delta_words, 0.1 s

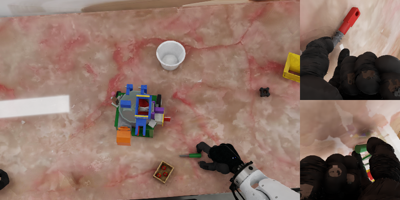R 165 1200 243, -86 51 -3, 3 -1 -100, 26, tips 12 -126 198, 8 -166 197, 8 -122 129, 21 -120 123, 32 -118 111. L -501 1194 180, -5 96 28, 85 -10 51, 26, tips -7 123 188, -9 165 191, -1 122 126, 9 123 120, 18 125 100. Camera 1214, 0 94 35, 100 0 0

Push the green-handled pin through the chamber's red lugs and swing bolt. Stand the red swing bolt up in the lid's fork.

R left 3 down 6 away 4 tipaway 1 close 5t501499500i500501500 L down 13 tipaway 0 close 9t502502499i501498499m500500500r500500500
